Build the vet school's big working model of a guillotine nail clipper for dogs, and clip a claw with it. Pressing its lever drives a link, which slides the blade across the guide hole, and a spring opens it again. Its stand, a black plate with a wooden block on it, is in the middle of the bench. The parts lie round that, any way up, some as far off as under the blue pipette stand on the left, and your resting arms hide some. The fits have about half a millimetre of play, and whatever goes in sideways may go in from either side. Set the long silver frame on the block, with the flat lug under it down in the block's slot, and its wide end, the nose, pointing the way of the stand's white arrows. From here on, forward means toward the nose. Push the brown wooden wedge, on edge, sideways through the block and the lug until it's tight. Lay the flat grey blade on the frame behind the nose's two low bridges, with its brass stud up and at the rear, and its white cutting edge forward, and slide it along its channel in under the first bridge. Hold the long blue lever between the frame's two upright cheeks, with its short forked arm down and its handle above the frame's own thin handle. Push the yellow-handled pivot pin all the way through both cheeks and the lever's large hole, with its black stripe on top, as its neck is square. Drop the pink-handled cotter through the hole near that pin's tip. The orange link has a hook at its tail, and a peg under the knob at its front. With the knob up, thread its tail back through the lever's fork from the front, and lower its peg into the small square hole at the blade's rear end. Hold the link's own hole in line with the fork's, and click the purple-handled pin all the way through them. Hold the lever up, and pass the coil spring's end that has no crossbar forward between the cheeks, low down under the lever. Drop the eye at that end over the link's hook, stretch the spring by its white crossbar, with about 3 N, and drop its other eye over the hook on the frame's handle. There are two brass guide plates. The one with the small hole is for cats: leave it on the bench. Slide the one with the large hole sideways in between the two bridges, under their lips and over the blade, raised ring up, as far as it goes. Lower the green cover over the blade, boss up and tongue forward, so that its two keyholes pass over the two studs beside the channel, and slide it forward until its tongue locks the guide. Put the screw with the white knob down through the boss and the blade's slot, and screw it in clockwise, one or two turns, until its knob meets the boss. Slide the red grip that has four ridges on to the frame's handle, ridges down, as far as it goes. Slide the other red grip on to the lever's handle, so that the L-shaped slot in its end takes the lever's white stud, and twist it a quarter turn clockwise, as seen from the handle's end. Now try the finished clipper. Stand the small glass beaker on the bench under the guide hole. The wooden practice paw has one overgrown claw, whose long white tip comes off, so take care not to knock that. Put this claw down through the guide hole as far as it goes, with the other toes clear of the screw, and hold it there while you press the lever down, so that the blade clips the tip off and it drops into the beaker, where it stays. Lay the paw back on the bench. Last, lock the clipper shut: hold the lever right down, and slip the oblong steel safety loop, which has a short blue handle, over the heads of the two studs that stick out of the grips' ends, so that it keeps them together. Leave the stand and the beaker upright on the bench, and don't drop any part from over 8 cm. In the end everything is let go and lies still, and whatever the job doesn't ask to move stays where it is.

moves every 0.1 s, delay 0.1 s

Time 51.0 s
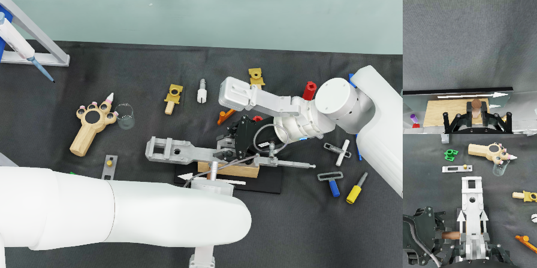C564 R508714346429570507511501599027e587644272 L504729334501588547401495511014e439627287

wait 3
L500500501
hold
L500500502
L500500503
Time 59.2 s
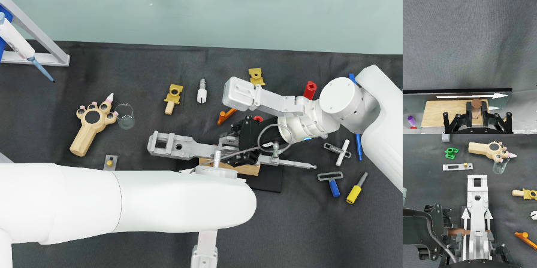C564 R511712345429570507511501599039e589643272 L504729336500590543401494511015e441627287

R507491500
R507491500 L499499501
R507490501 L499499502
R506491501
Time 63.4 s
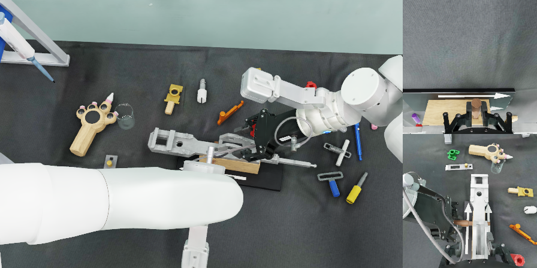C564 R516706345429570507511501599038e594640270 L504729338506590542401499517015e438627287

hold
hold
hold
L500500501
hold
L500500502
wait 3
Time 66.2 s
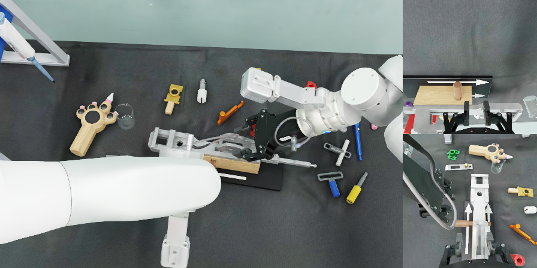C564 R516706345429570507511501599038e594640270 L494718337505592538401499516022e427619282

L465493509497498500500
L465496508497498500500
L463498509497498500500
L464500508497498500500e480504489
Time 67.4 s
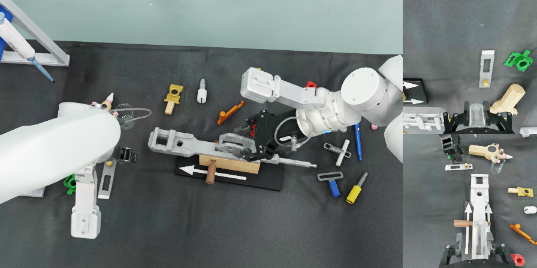C564 R516706345429570507511501599038e594640270 L458721345502596527401499512022e411620274

L490507502
L494508501
L495508501
L496507501
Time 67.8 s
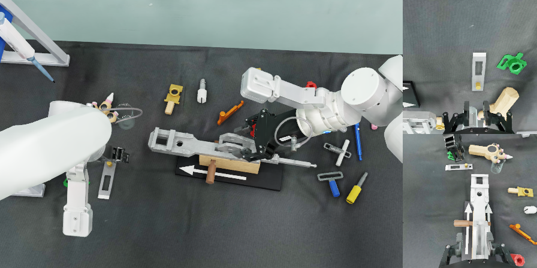C564 R516706345429570507511501599038e594640270 L454723346502596527401499511022e411621274

L496508501498500500500
L496508501
L497505501
L499503499
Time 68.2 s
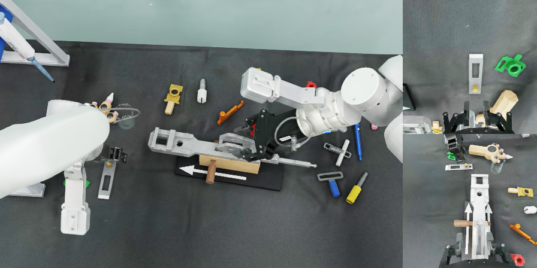C564 R516706345429570507511501599038e594640270 L453726347502597525401499511022e411622275

hold
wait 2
L500510501500500500494
L501516503500500500494
L500517502
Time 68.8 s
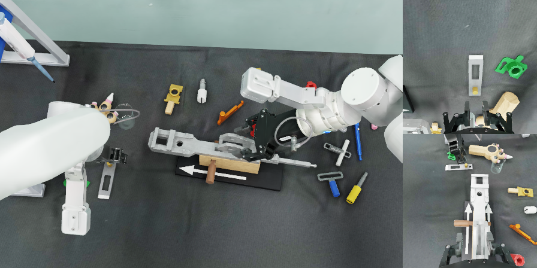C564 R516706345429570507511501599038e594640270 L453729347502597525401500511017e412624275

L500511502
L500509502
L500509502
L500509502
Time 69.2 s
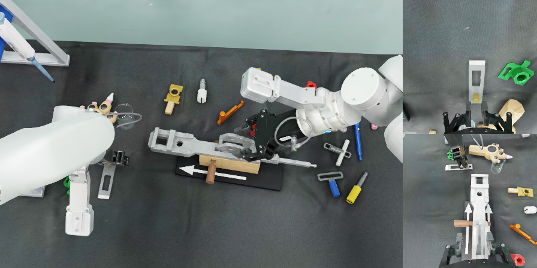C564 R516706345429570507511501599038e594640270 L453733348502597525401499511016e414626277

L499508502
L500505501
L500505501
L500506502
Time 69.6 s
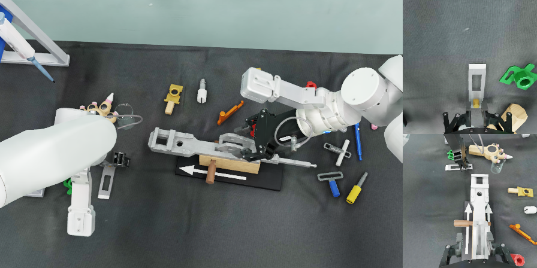C564 R516706345429570507511501599038e594640270 L453735349502597525401499511016e415628278

L500505502
L500503500
L500501500
hold
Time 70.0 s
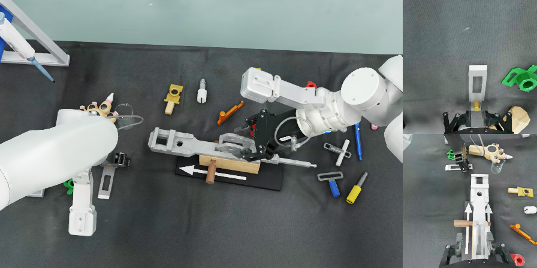C564 R516706345429570507511501599038e594640270 L453737349502597525401499511016e416629278

hold
L500500500500500500484
L500500500500499500484
L500500500500499500491
L500500500500500500491
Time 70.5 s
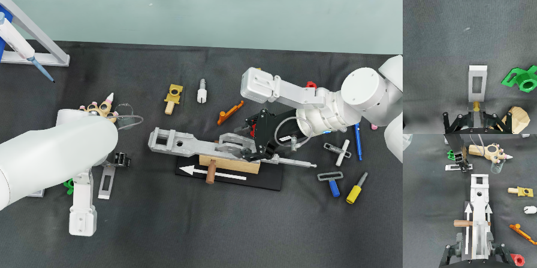C564 R516706345429570507511501599038e594640270 L453737349502597525401500511009e416628278

L500500500500500500491
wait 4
R515500497502495497495 L500492500
R530500494503491494495 L500483500
R531500498503493494495 L500482502
R530501497504491493495 L503480503501506500491
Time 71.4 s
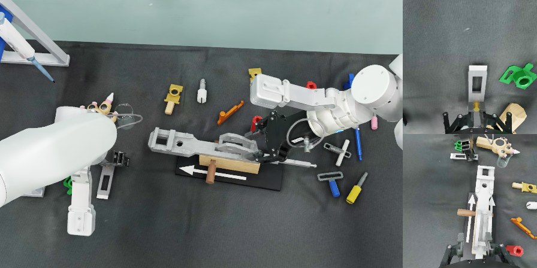C564 R524706343433574503502498600033e595637270 L453733349502597525401499511009e415626277

R534503494504488492495 L505478502500513500491
R525501498503493494495 L504483503501509499491
R524503498503492494495 L503487502501510499491
R529505494505487492500 L505487501500516499491
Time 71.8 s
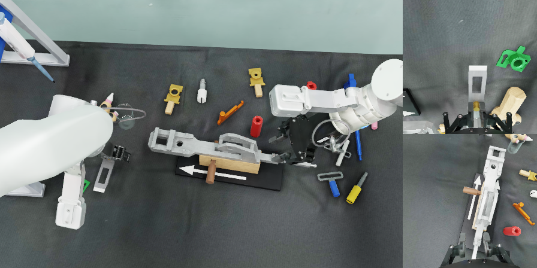C564 R534707341439579497488494599027e597635269 L455727349506597524403499525010e414623276

R533507496506487490500 L506484502500518500491
R531507496505486490500 L506484502501517500491
R530509496505486490500 L507484502501517499491
R528510496506486491500e499488501 L507483501500518499491
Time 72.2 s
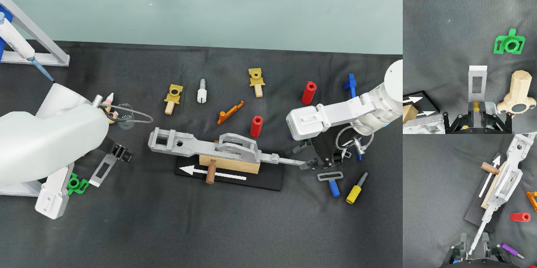C564 R546710338452587493467490594025e597632269 L458722349513597522413500550010e414620276

R528510495505486491500e500487500 L507483502500518500491
R529511495505486489500 L509483503501517500491
R527512495505486490500 L512483504501517500491e505494502
R526512494505485491500 L513483503501518500491e506496503
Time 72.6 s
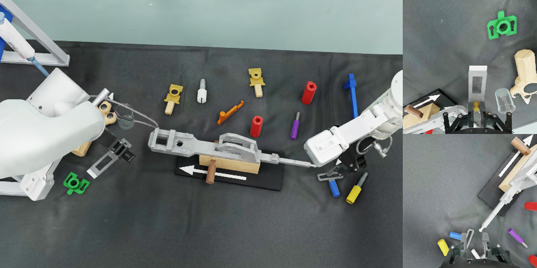C564 R558714337466594492447488584025e598628269 L461716348518597518430500571010e415617276

R528513494505486491500 L518484503501518500491
R527513493505486490500e503488498 L520486504501518500491
R528513493504485490500e503488498 L524490504501518501491
R530512493504485490500 L526493504501518501491
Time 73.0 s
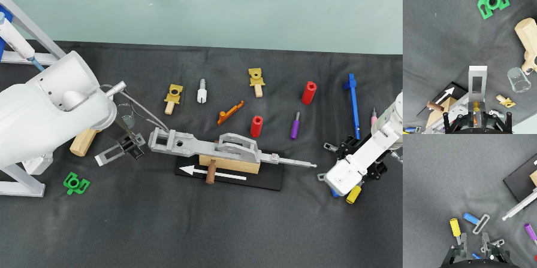C564 R571720335484598494427492567025e599626268 L470710349523597512454500589010e421615279

R521516494503489493500 L531498503500518501491e521506512
R515520494502493495500 L532502504500518501491e523510512
R506514495500496498500 L538506502500518500491
R501506495 L536508503500517500491
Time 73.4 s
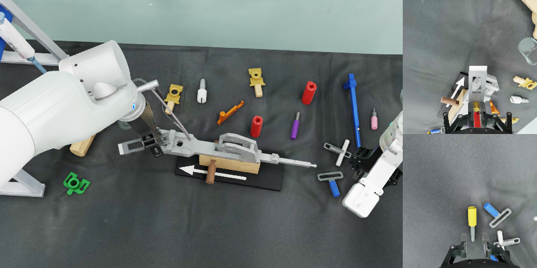C564 R577726334492600497419495559025e600625267 L482711350524597507477499597010e429616283

R500502498 L522505501500511500491
R501501499e503505498 L516506502500509501491
Re504505498 L518506502500511501491
L521507501500511500491
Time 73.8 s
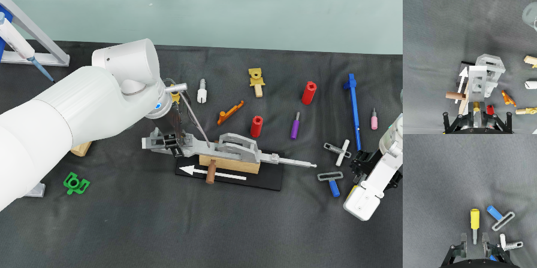C564 R577726333492600496419496558025e601626267 L492713350525597502495499600010e439619286

L511504501500506500491
L508503501500505501491
L509503501500506501491
L510503500500506500491e507509502
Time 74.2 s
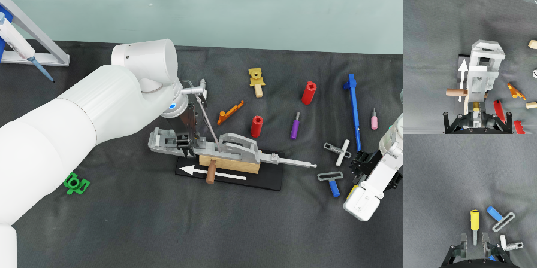C564 R577727333492600496419496558025e601627267 L498715351524597499506499600010e445622287

L506503501500505500491e505508501
L508501501500504499491
L508501501500504500491
L507502500500504500491
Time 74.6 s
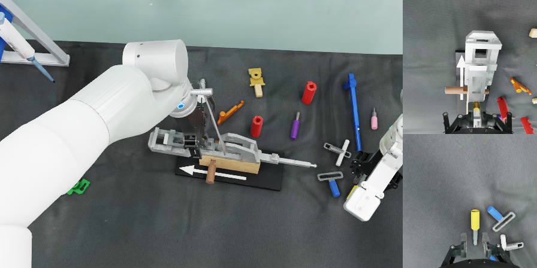C564 R578727333492600496419496558025e601627267 L501716351525597498513499599010e448625288

L505502500500503500491
L502501500
hold
hold
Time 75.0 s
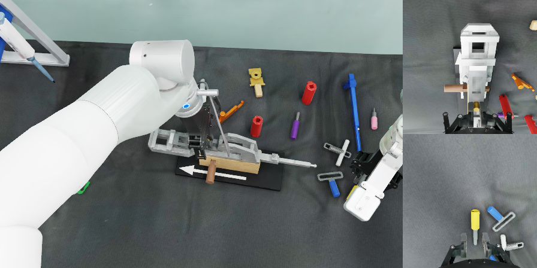C564 R578727333492600496419496558025e601627267 L503716351525597497517499599010e451626288

hold
L501501500499501499491
L503502500498501498491
L504502500
L506501500500499498491
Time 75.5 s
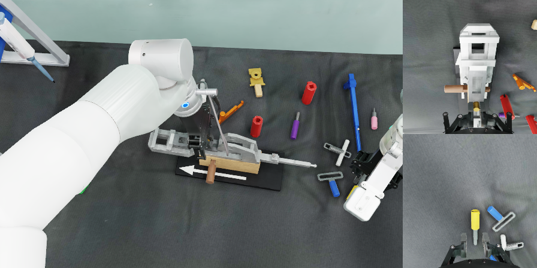C564 R578727333492600496419496558025e601627267 L503717351526597495518500598010e451627288

L505501499500500495491
L502503500499500492491
L499504501499499493491
L499504501499499496491
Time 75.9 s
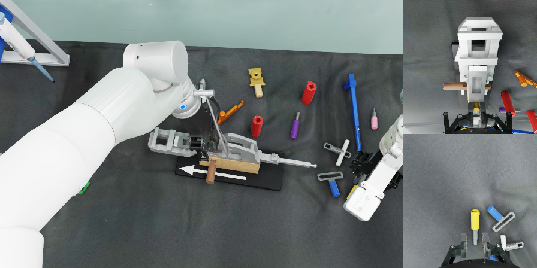C564 R578727333492600496419496558025e601627267 L505718350533594494518500598010e450629288

L500504500500500500491
L501505500500500504491
L501504500501500504491
L501503500
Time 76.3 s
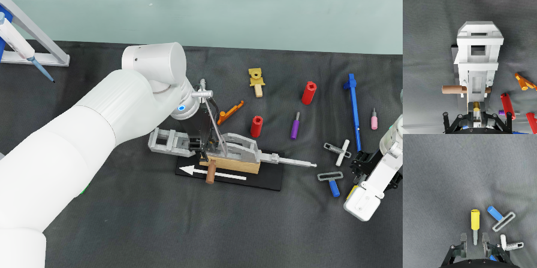C564 R578727333492600496419496558025e601627267 L504720351532595494517500598010e451630288

L500502500500500502491
L499502500
L499502500500500502491
L499502500500500502491
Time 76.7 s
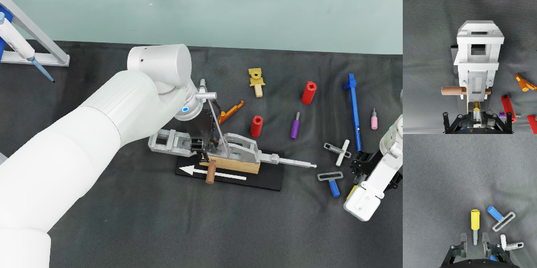C564 R578727333492600496419496558025e601627267 L505720351529595495518500598010e452630288

hold
hold
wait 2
L499501500500500499509
L498501500499500497500
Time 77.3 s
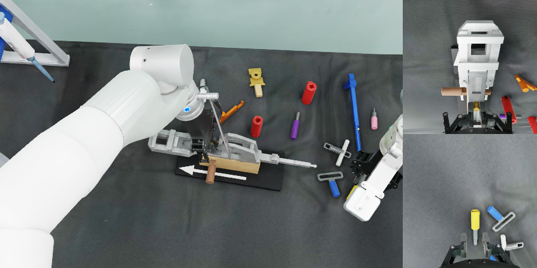C564 R578727333492600496419496558025e601627267 L505721351528596495518500598010e452631288

L498501500499500497500
L497501500
L497500500
L497500500
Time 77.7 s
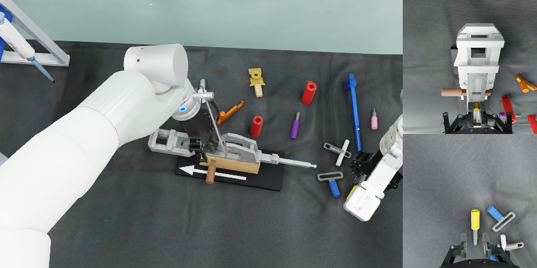C564 R578727333492600496419496558025e601627267 L504721351531595494518500598010e451631288

L497500500
L497500500
L497500500
L497500500
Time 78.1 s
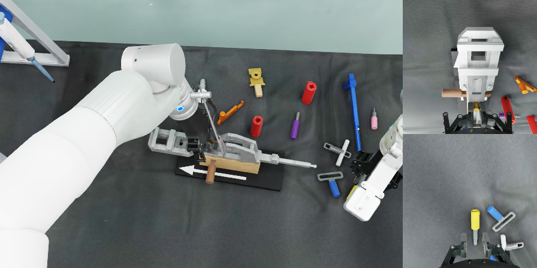C564 R578727333492600496419496558025e601627267 L503721351531595494518500598010e451631288

L495500501
L493500501
L493500501
L493500501
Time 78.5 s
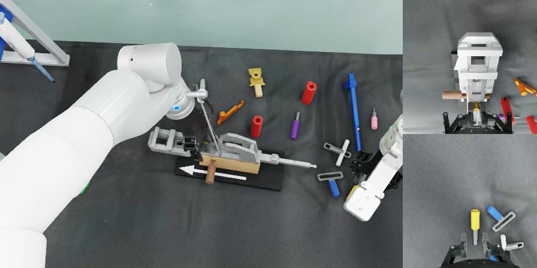C564 R578727333492600496419496558025e601627267 L502721351531595494518500598010e450631288

L493500501
L492500501
L493500501
L493500501
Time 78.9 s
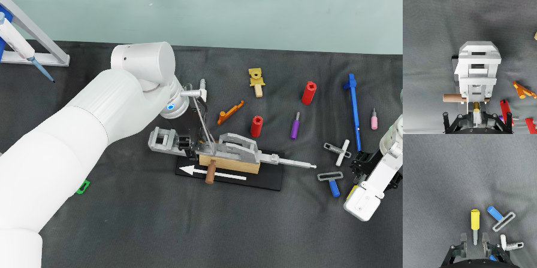C564 R578727333492600496419496558025e601627267 L499721352531595494518500598010e449631288

L493500500
L493500501
L496500501
L498500500
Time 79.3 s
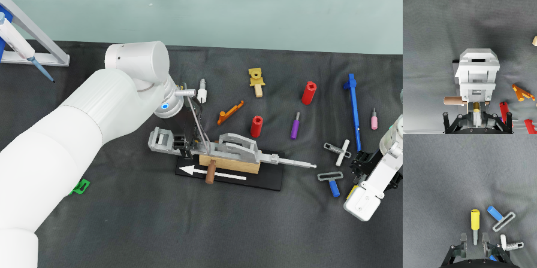C564 R578727333492600496419496558025e601627267 L497721352531595494518501598010e448631288

hold
hold
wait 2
R497511500500501499500 L499500500500500500514
R495522501 L500500500500500500507
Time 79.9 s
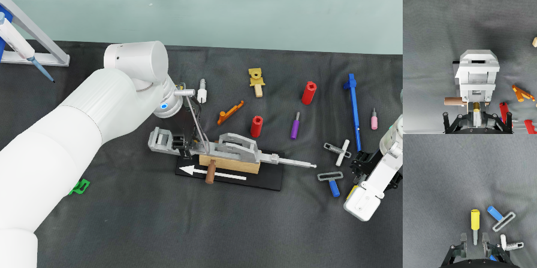C564 R578727333492600496419496558025e601627267 L497721352531595494518501598012e448631288

R495518499
R498514498 L500496500
R498514500 L499493501
R498513499 L497488502
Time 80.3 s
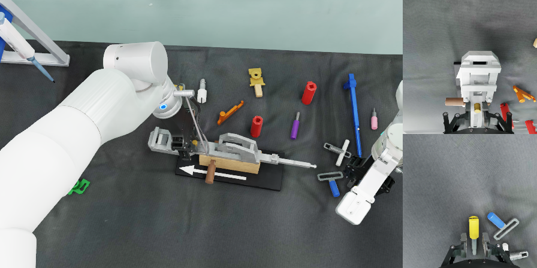C564 R576734333492600496419496559025e599631268 L496721352531595494518501598017e447631288

R499509499 L497486502
R500506499 L497487502
R500504499 L498491501
R500502500 L498492501
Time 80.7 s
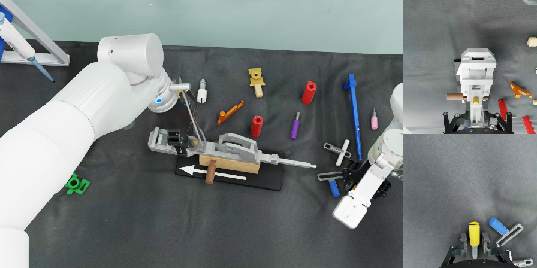C564 R576737333492600496419496559025e598633269 L495716352531595494518501598017e446628288

L499491501
L499491501
L499491501
L499493501
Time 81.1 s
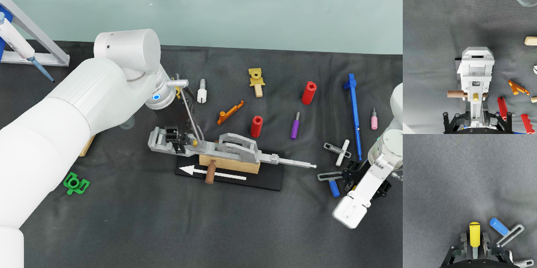C564 R576737333492600496419496559025e598633269 L494714352531595494518501598017e445627288

L500496501
L501498500
L501498500
L501498500
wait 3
R500500500499500499480
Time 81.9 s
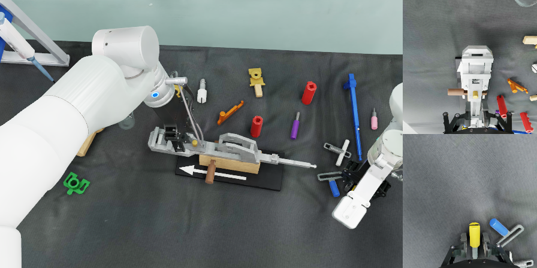C564 R576737333492600496419496559025e598633269 L494713353531595494518501598017e444626288

R500500500499500499480
R499500500500500500489
R500500499500500500492
R500500499500500500492
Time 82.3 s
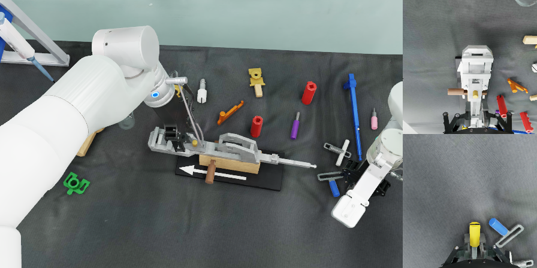C564 R576737333493600495419497559014e597633269 L494713353531595494518501598017e444626288

R500500499500500500492
R500500500
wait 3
R500489501 L502497494495494498506
R499479501 L504494488490489495506
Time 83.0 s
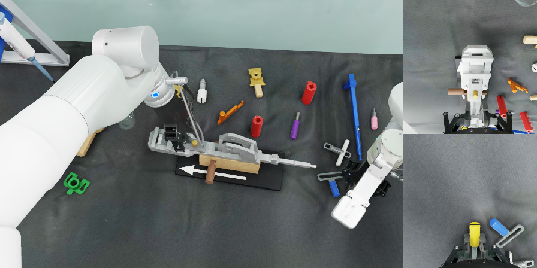C564 R576736332494600495419498559014e599631268 L494712351533594492514504599019e444626288

R490471499503499504490 L504494487490488494505
R481469496505497509490 L504496487490488495500
R486477497504498508490 L503498490493493496500
R484480496505498509490 L504498490493493496500
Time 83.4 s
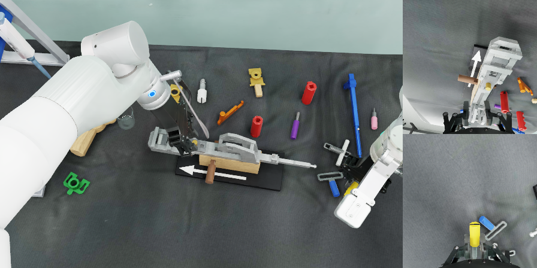C564 R572727332487599499418490557014e603626266 L496709347541590486500515599024e441626287

R476478492507497513490 L505497487491490495500
R481481493505498511490 L503498489493493496500
R481482493506498511490 L503498489493492496500
R474479492508496514490 L506496486491489495500e488495497
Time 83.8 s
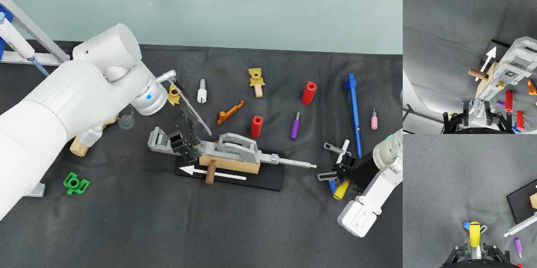C564 R564720329472596506419473553014e611623260 L498708343548586482490526596024e437626286

R481484492505497510490 L503498490494493496500e492495498
R481484492505498510490e515506485 L500498490494493497500
R473481491507497514490e518508482 L504495485491489495500
R482488492505498511490 L503496489494493497500
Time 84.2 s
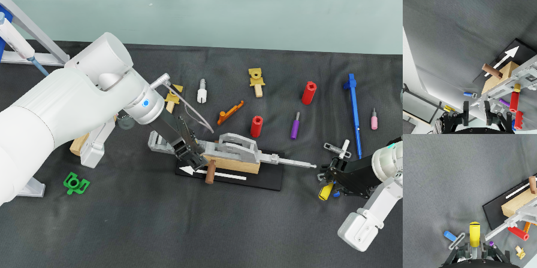C564 R555713327456589513423455545014e617623253 L500706338557580479479539590024e432625285

R482489491505497510490 L504495488494493496500
R473484490507496514490 L508493485491489494500
R468483487508495517490 L506493481489488493500
R470486486508496517490 L507494480489488493500
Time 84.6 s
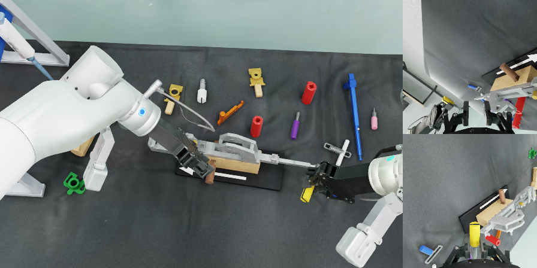C564 R545706324440577519431437536014e622626248 L503703332566572479470551581024e425625282

R470489486507496517490 L507494480489488493500
R470490486507496516490 L507494480489488493500
R470492486508496516490 L506496481488487494500
R469492486508496517490 L506496481488487494500
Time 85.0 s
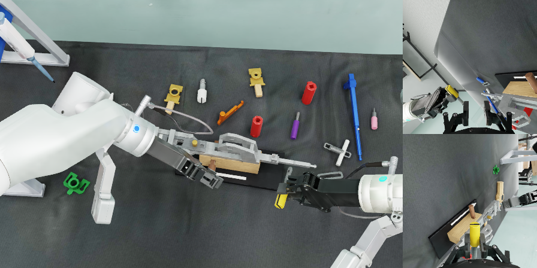C564 R532701319422558524447418523014e625631244 L506699325576562481462567564024e415628278

R469495486507496517490 L507497481489488494500
R472497487506496515490 L506498483490489495500
R481499490503497509490 L503500489494493497500
R493501496501499503490e499510499 L504500489493492497500
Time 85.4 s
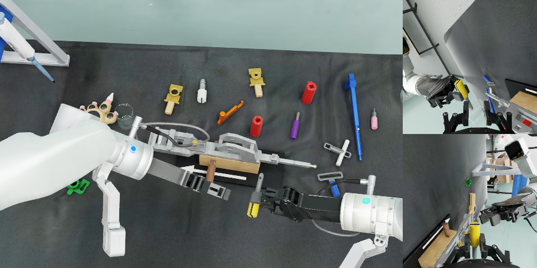C564 R521699314410537524465407511014e624637244 L509697318584553486458578546024e408630272

Re501506498 L506499487490488496500
L503501489494493497500
L503502491495494497500
R501499501 L504501491493492497500
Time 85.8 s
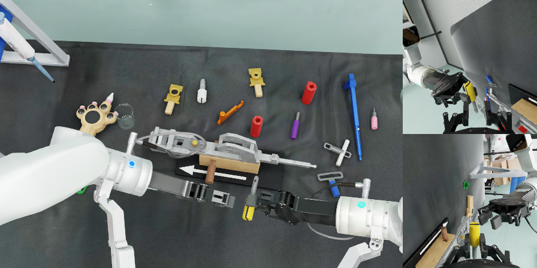C564 R519699313409535524466406510014e624639244 L511696315588547492457584533024e404631269

R501499501 L503502489493493498500
L501503494496496499500
L501503494496496499500
L502503494495494498500
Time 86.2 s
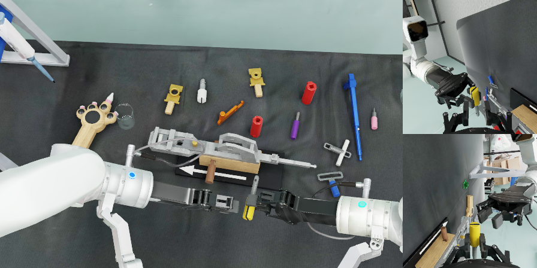C564 R519699314409535524466406510014e624639243 L512695312590544497458588522024e401632266

L503503492495494498500
L502503492495494498500
L501503493496496499500
L500504496498498500500
